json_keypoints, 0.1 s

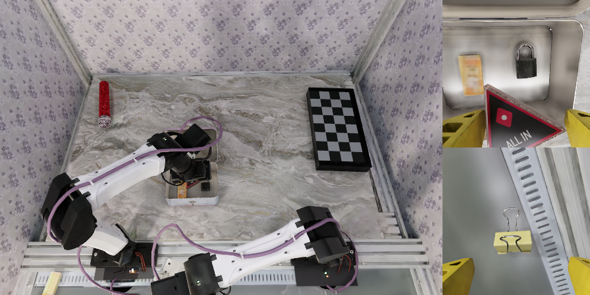R -100 72 104, 4 13 -99, 94 -34 -1, 71. L 210 86 118, 16 -19 -97, 4 -98 20, 58. Camera -175 0 952, 51 1 -86, 0 -100 -1
{"right": {"points": [-104.9, 56.1, 223.0, -143.0, 87.9, 104.6, -57.3, 56.5, 103.7]}, "left": {"points": [190.9, 108.7, 234.2, 211.1, 47.8, 125.6, 208.2, 124.4, 110.2]}}

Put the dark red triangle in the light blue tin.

{"right": {"points": [-109.8, 48.6, 222.8, -150.4, 72.0, 103.2, -62.8, 45.4, 103.3]}, "left": {"points": [191.6, 106.3, 236.0, 213.6, 48.7, 126.9, 211.3, 119.4, 112.9]}}
